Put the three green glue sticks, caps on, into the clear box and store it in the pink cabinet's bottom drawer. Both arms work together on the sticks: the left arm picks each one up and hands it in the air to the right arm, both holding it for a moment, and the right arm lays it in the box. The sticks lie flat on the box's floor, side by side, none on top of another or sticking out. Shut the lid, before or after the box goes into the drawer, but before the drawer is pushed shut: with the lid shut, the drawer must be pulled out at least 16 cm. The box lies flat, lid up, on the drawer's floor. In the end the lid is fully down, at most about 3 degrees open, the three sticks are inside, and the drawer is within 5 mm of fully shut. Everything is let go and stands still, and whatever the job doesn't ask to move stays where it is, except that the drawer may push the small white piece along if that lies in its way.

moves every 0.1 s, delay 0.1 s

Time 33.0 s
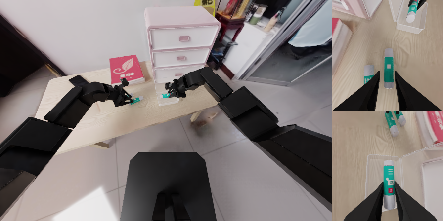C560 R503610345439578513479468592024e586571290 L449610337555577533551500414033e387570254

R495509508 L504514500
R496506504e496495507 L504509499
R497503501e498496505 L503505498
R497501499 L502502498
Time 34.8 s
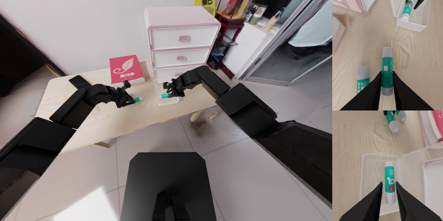C560 R502609347442580513478469592035e585570292 L451612336555578529551496414024e389571255

R491473482512499505515 L525457499505510500490
R491479483514500505500 L532467495504512500490
R492485485512499504500 L530479494503511500490
R491484485512499504500 L535480494503512499490
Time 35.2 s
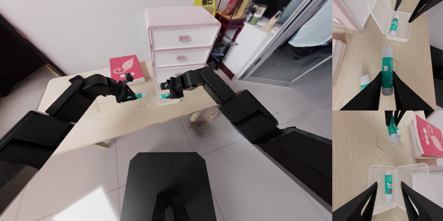C560 R497600341437574523479455587055e587574287 L458601335557578524541498409024e389568260

R493483488514500504500 L537481494503512499490
R493485486512499504500 L535481496503511498490
R493486485511499504500 L528484497503508498490
R493485488512500503500 L519488500503504499490
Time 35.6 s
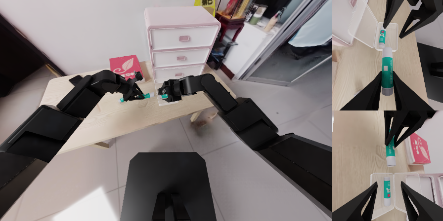C560 R494595337434567534481441578055e588578282 L470597333561578516529498404024e393569266

R494487486510499503500 L516490500502503499490
R496491489508499502500 L514490500502503499490
R497494491507500501500 L510490501503502499490
R497496491506499501500 L505491501503501499490
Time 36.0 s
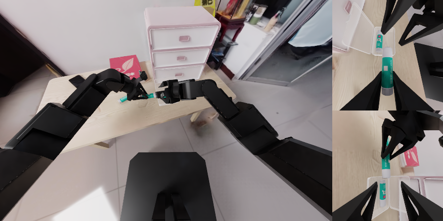C560 R491590334431559543485431570055e588580279 L474596333561578514526498403024e395569269

R496496490505499501500 L503492501
R498496492505500500500 L504492500
R498496492505500501500 L503492501
R497496491505499501500 L503492501
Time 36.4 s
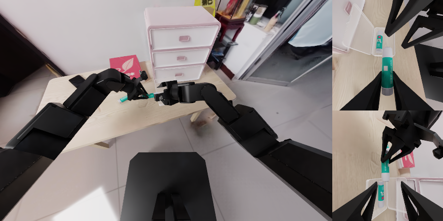C560 R490588332430555547486426566055e588581278 L474596333561578514525498403024e395569269

R499499492503499500500 L503493501
R500500495 L502495501
R502501498 L502497500
R502501498 L500499501
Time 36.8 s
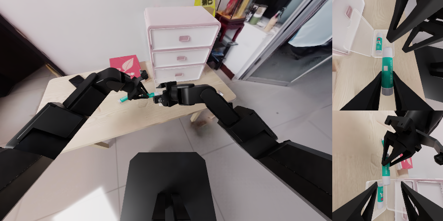C560 R489587330430553548486424564055e588582277 L475595332562577515524499403024e395569269

R502501498
R502501498
R501502498
R501502499
R500501499
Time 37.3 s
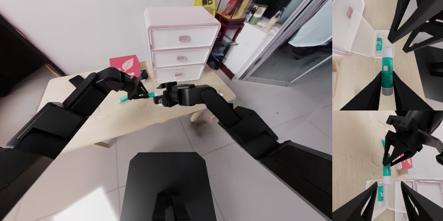C560 R489587330430553548486424563055e589582277 L475594332562577515524499403024e395569269

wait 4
R493506503500499499500
R486511506
R482514508500499499500
R479514510500499499500
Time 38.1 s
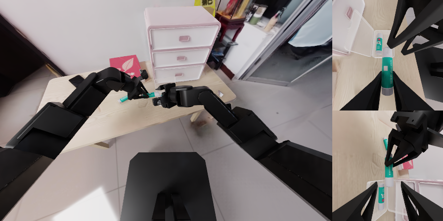C560 R487590330430553548484423562055e587582277 L475594332562577515524499403024e395569269

R482512510
R486509513
R492504509
R496501506
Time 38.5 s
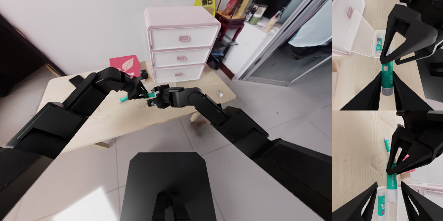C560 R481595333430554547483424562055e583583279 L475594333562577515524499403024e395569269

R497498504500500500461
R497498504500500500461
R497498504500500500474
R499502501499500500492
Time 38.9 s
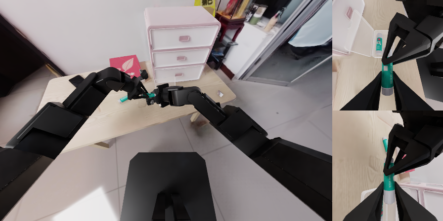C560 R481594334430553548483423562024e582582280 L475594333562577515524500403024e395569269

R499502500500500500492
R500502500500500500492
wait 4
L501501499500500500532
L501501499500500500532
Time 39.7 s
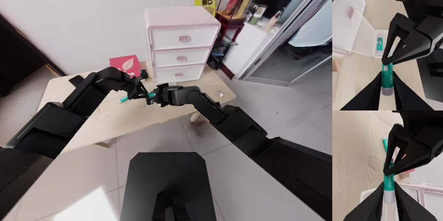C560 R480594334430553548483423562024e582582280 L475594333562577515525500403027e395569269

L500501499500501500524
R500498501 L500501499500501500506
R500498501
hold
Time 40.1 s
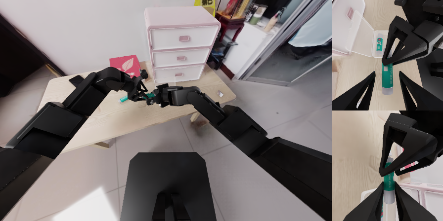C560 R480595334430554547483423562024e582582281 L475594333562577515524500403054e395569269

hold
R508499503494500499490 L491492498
R516500505489500498490 L483483497500499500500
R521496513488502498490 L469484501501495502506
R523494518489503498490 L459487505502491502506
R522497516490503498490 L460493505501491501500
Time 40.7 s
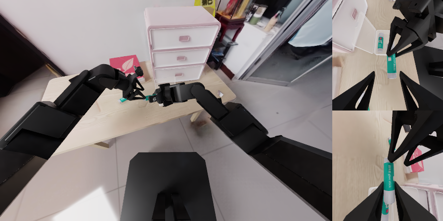C560 R484596333431562537479434572024e582581282 L469590333562577517528499404058e391566267

R522501513490503498490 L461500503500491500500e479487481
R522501513489503498490 L461506502499490501500e481489480
R523499513489503497490 L457508504498488502500
R523499515490503497490 L458508505498488501500
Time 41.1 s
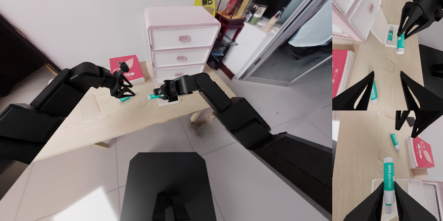C560 R490596335434570527478447582024e584578285 L456587335559576526539500408059e384561261

R523499514489503498490 L457511506498488501500
R523501513489503498490 L455512507498487501500
R523505513490503497490 L460517505498489501500
R521508512490502498490 L468521503498492502500
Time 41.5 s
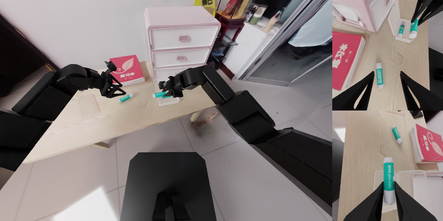C560 R497596338436575517477461589024e585574288 L442589338556576534552500415059e380559255

R518509510491502498490 L475523501498493501500
R515508508493502498490 L479519500498494501500
R511505506496501498490 L483515499498496501500
R507507503497501499490 L487513499499498501500
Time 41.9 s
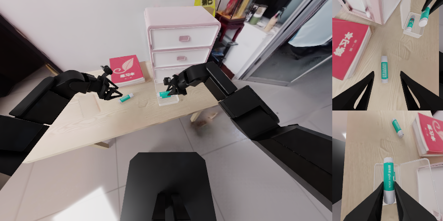C560 R502599340438578510478471593024e587571290 L436595339553576537558500419059e379559252

R505508502e506494503 L489514499
R505509501e507494502 L490515497498498501500
R508511502 L492515497498498501500
R507507504499501499490 L494514497
